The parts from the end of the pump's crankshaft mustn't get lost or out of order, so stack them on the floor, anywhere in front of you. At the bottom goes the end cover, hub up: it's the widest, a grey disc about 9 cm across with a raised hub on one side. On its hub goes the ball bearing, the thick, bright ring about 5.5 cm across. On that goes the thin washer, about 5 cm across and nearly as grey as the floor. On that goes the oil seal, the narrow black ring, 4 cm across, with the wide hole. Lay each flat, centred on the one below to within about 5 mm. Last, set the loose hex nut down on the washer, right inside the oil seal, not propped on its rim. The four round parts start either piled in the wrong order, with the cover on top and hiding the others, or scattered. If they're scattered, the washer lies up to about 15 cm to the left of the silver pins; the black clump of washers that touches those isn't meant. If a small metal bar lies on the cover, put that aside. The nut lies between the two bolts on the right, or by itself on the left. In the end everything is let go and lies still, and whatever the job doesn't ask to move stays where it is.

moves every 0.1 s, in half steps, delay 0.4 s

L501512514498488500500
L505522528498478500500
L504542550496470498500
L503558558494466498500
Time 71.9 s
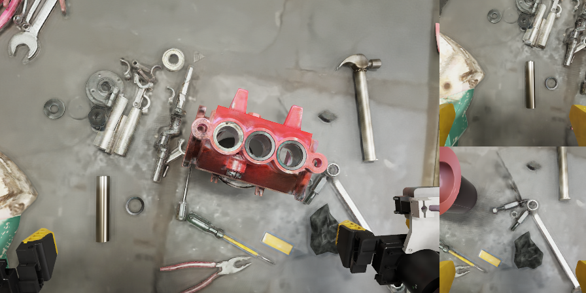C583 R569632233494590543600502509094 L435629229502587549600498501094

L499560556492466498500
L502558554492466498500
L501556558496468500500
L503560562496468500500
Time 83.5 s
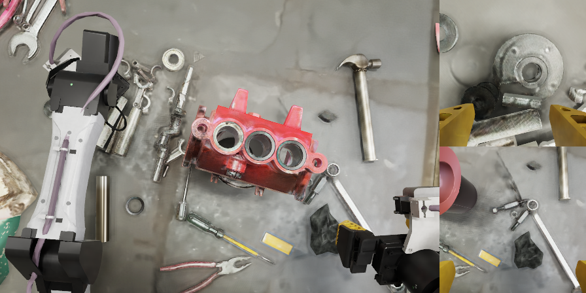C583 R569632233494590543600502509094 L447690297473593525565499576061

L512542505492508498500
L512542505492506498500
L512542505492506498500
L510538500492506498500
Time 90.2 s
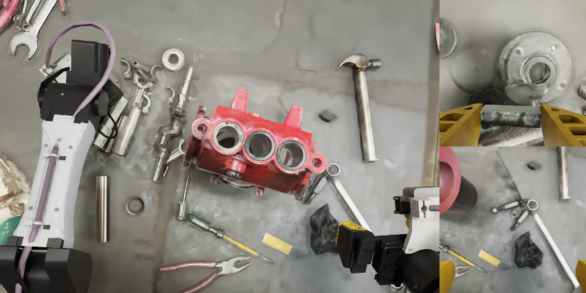C583 R569632233494590543600502509094 L444692293478594527571496571045

L440510447494504500490
L448516452494504500490
L456520458494504500490
L471530471494504500490
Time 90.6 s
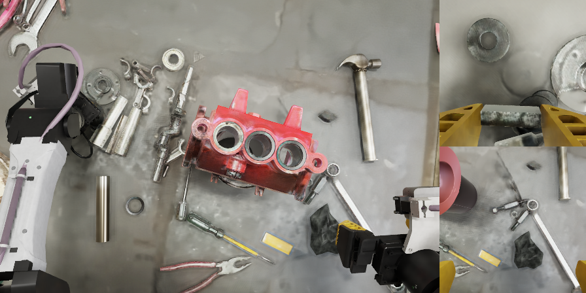C583 R569632233494590543600502509094 L432693283478594526570497571045

L485534483
L492538490
L494538490
L492534490
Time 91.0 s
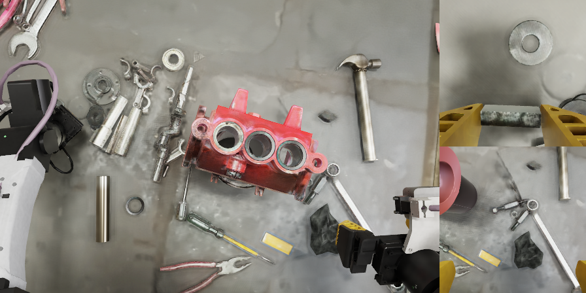C583 R569632233494590543600502509094 L424694276477594525570498571045

L493536488494500500490
L492538490494498500490
L493542488492498498490
L493544488492498498490
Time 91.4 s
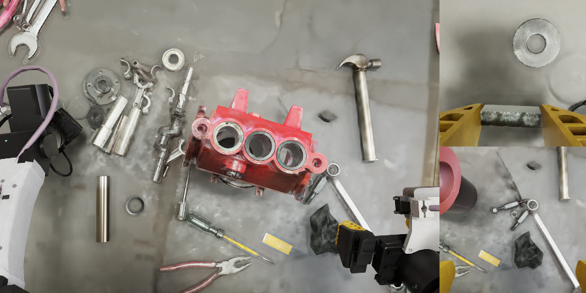C583 R569632233494590543600502509094 L423696276478594526571498570045

L493544488492498498490
L493542486490498500490
L493540486490498500490
L493540486490498500490
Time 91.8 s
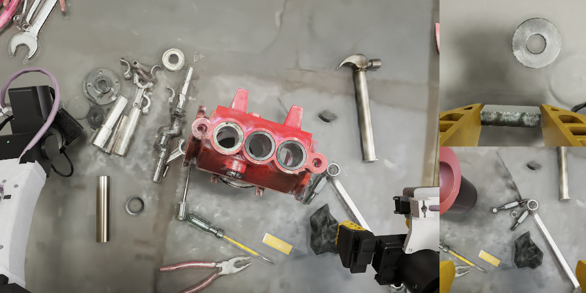C583 R569632233494590543600502509094 L423697276478594527572497570045

L493540486490498500490
L493540486490498500490
L493538488490498500490
L495530488492498500490
L496516494
L498504498
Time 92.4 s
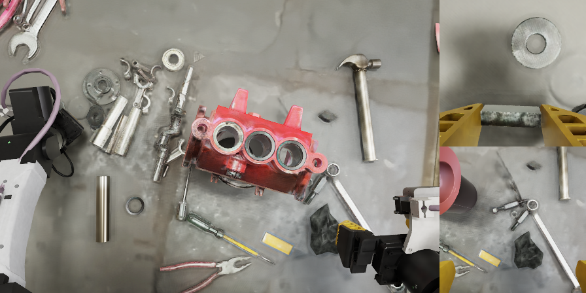C583 R569632233494590543600502509094 L423698276478594527572497570045

hold
hold
hold
L498500500500500500515
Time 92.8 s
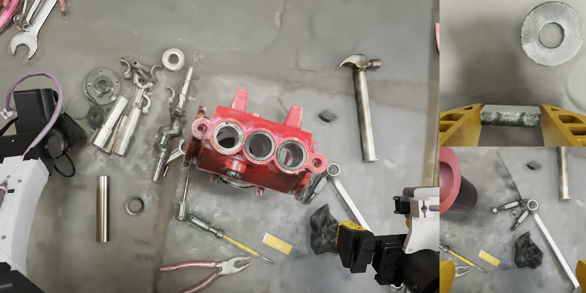C583 R569632233494590543600502509094 L423703274478595523571499570045

L498500500500500500515
L498500500500500500511
hold
hold
hold
